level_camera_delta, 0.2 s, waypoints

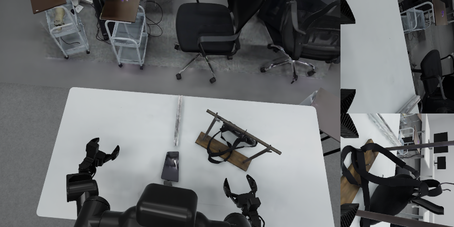R 349 1237 154, -15 30 94, 99 1 16, 105. L -314 1225 325, 27 60 76, 94 2 -35, 105. Camera 1404, 1 93 37, 100 -1 0

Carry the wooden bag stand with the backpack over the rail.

R502499500 L506499500500500500500
